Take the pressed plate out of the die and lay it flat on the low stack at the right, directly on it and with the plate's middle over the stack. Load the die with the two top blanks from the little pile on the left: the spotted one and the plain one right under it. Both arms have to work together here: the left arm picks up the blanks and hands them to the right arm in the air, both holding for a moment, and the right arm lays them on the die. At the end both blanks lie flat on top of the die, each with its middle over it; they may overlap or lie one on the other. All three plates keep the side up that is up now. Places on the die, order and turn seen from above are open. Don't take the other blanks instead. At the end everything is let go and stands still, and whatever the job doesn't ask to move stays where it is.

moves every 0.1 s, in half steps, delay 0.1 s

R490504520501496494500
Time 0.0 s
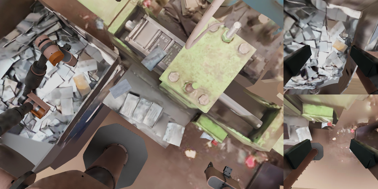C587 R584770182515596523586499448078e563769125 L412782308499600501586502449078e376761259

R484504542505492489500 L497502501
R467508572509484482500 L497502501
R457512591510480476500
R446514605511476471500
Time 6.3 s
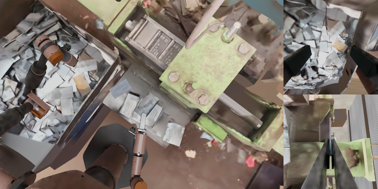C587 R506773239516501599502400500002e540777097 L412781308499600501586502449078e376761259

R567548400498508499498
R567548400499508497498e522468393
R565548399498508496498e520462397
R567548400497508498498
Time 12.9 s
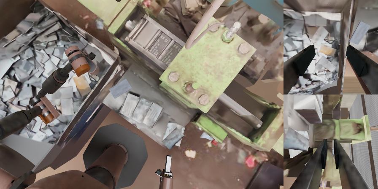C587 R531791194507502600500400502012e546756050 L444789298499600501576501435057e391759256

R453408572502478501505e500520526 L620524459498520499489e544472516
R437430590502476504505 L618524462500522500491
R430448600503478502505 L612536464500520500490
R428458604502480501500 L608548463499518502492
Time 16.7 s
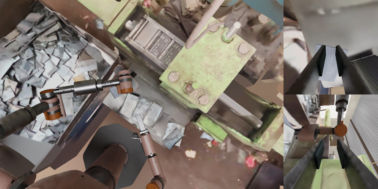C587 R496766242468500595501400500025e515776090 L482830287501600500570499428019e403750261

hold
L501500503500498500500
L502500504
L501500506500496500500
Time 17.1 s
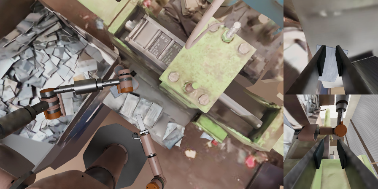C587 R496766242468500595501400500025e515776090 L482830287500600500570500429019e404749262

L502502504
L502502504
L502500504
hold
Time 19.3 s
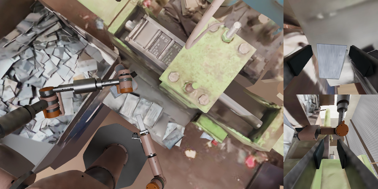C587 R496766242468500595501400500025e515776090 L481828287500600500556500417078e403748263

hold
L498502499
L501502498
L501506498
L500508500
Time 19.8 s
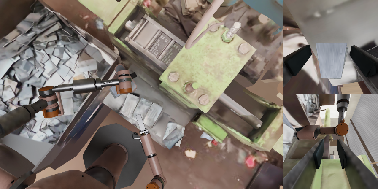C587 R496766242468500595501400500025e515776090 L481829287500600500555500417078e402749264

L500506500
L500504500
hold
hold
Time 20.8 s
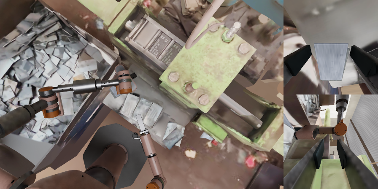C587 R496766242468500595501400500025e515776090 L481830286500600500555500416078e402749263

hold
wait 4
L500498500
L498498499500500500494
L500500500500500500494
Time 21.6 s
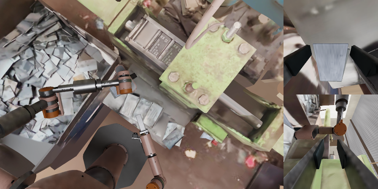C587 R496766242468500595501400500025e515776090 L481830286500600500555500416074e402749263

L500500500501500498489
L500500500500500500489
L501500498500500500489
L500500500500500500489
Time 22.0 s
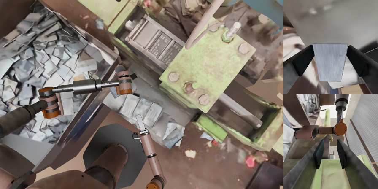C587 R496766242468500595501400500025e515776090 L481830286500600500555500416062e402749263

L499500502500500500492
L500500500500500500494
L500500500500500500494
L500500500500500500504
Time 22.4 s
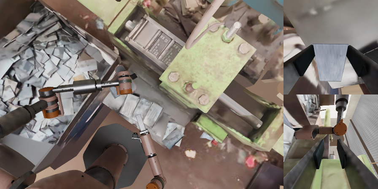C587 R496766242468500595501400500026e515776090 L481830286500600500555500416062e402749263

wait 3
L500480500
L500460500
L500436500
L502418501
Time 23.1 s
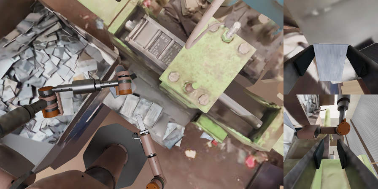C587 R496766242468500595501400500026e515776090 L481823285499600500554500416062e402748265

L503398502
L503384502
R487502513 L505380508501490498500e514472518
R471502527 L509380512501480498500e522466518
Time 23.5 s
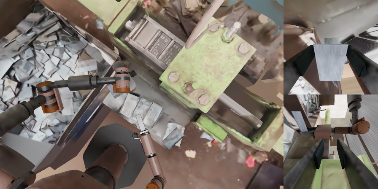C587 R495767243469500595501400501026e513776092 L480801286499600500557501418062e403742269

R453498546 L512382519498472499500
R439498561 L516382524499466497500
R438500562 L514394523501466498500
R440498562503502499500e473498559 L513408517500472500500
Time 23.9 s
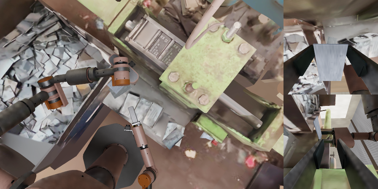C587 R484767254468501595500400501026e506775100 L482777290500600500576500434062e408734273

R454498547e489500545 L510432514500480500500e513450525
R464498532 L507452511501486498500e502456527
R481498516 L503474507501494498500
R495498504 L501494503
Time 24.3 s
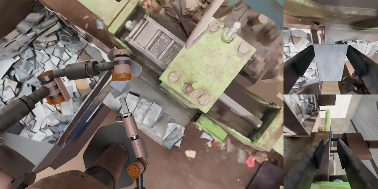C587 R477767261469500595500400500026e502775108 L484767292501600500583500444062e411727276

hold
hold
R494498517
R488498530
R485496543499498502500
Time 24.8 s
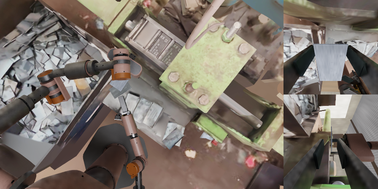C587 R476767264469500595500400500026e501775112 L484767292501600500583500444062e411726276

R484496549
R488494542e510500544
R489496533e516500536
R491496518
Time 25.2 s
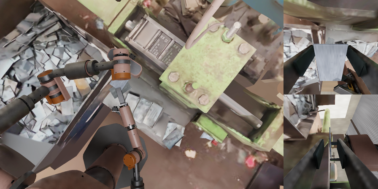C587 R473766273468500595501400500026e501774119 L484767292501600500583500444062e411726276

R497500505
R500500500500500500474
R500498500500500500474
R500500500500500500494
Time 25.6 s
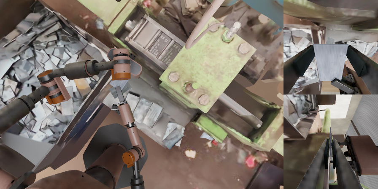C587 R473767273468500595500400500002e502774121 L484767292501600500583500444062e411726276

hold
hold
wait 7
L500500500500500500517
L500500500500500500517
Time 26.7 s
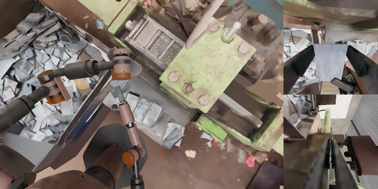C587 R473767273468501595500400501002e502774121 L484767292501600500583500444073e411726276

L500500500500500500505
hold
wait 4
L500478500
L500458500
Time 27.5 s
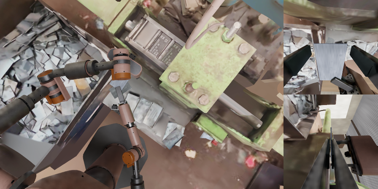C587 R473767273468501595500400501002e502774121 L484766292500600500582500443078e410726277

L469462504500504500500
L438474509500508500500e448498534
L409498514500514500500e417516538
Re520504503 L389518520502516501500
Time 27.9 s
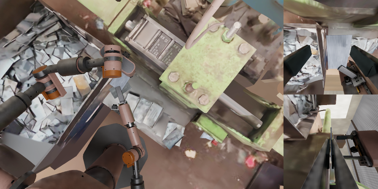C587 R473767273468501595500400501002e503774122 L473759294501600500579499438078e402726281

R514496518e532506520 L383522517500516500500
R527494536502502497498 L383524517499516502500
R549490561 L396522515499514502500
R565488578503504502498 L409518514500512500500
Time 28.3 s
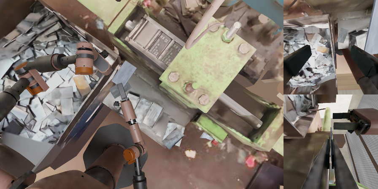C587 R477766280469500595500400501002e509774129 L450764297500600500570500429078e383732285

R571488591504506500498 L433512510500508500500
R570496595 L451510507500506500500e458516495
R561504592498504499498 L476506504e483512494
R554506588497504498498 L494502499
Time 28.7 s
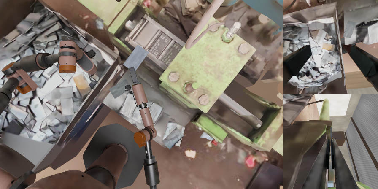C587 R492766299472499596500400499002e522771145 L439767298500600499566500425078e372735286

R539510566
R527508547497502501498
R515504526
R509500508
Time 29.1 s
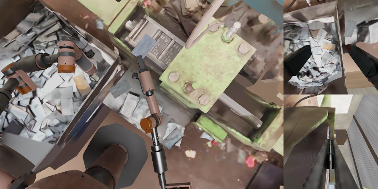C587 R498768309474502596500400502002e529766155 L439767298500600500566500425078e372736285

hold
hold
hold
R502500501
R502504501
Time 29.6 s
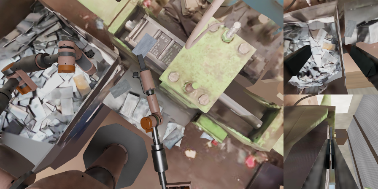C587 R498768310474501596500400501002e529766156 L440767298500600500566500425078e372736285

R502506501
R502504501
hold
R502504501
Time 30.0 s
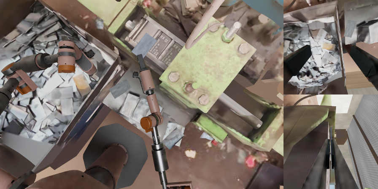C587 R497768310474501596500400501002e530765156 L440767298500600500566500425078e372736285

R502504501
R503504499
R503504499
R502504501
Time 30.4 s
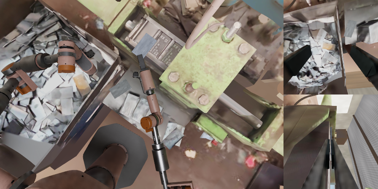C587 R498769310474501596500400501002e531765157 L440767298500600500566500425078e372736285

R500504500
R500506500
R502506501
R502504501
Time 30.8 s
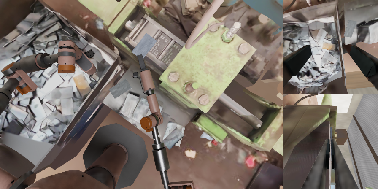C587 R498770310473501596500400501002e532765157 L440767298500600500566500425078e372736285

R500504500
R500506500
R501506498
R501506498
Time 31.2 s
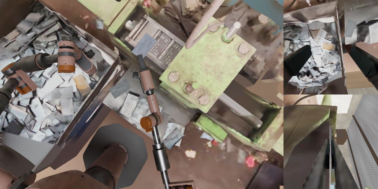C587 R498770310474500596500400500002e533765157 L440767298500600500566500425078e372736285

R502508501
R500508500
R500506500
R503506499
